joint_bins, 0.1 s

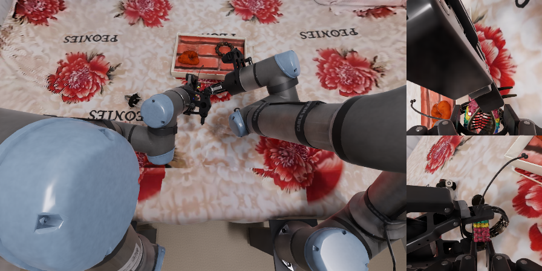R joints -63 -113 -123 3 128 8, 508 -4 108, 13 77 -63, 57 -58 -58, 13. L joints -101 -109 -135 21 80 89, 527 20 98, 67 -31 -67, -67 12 -73, 52. Camera 72 5 737, 39 -1 -92, -1 -100 1

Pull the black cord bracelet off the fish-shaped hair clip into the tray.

127 129 127 127 129 127 0 129 128 128 128 127 129 37
